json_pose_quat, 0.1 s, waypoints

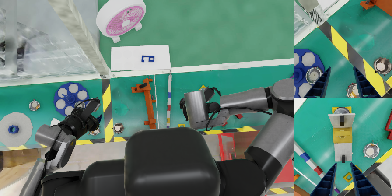R 239 -198 73, 12 -12 -98, -69 -72 0, 30. L 266 220 65, 43 -31 -85, -65 -76 -5, 50. Camera 129 3 1147, 17 -1 -99, -8 -100 0
{"right": {"position": [0.239, -0.198, 0.073], "rotation": [0.033, 0.924, -0.373, 0.080], "gripper": 0.030}, "left": {"position": [0.266, 0.220, 0.065], "rotation": [0.074, 0.900, -0.339, 0.265], "gripper": 0.050}}

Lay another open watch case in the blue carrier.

{"right": {"rotation": [0.034, 0.921, -0.379, 0.077]}, "left": {"position": [0.186, 0.165, 0.058], "rotation": [0.147, 0.826, -0.477, 0.261], "gripper": 0.049}}
